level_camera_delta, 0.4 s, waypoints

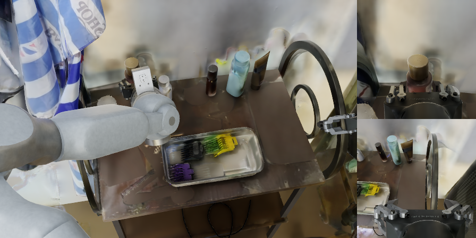R 360 730 481, -14 82 56, 97 1 24, 102. L -120 836 689, -23 54 81, 96 -1 28, 54. Camera 957, 0 84 55, 100 0 0

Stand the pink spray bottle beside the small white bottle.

L496511509500500500489
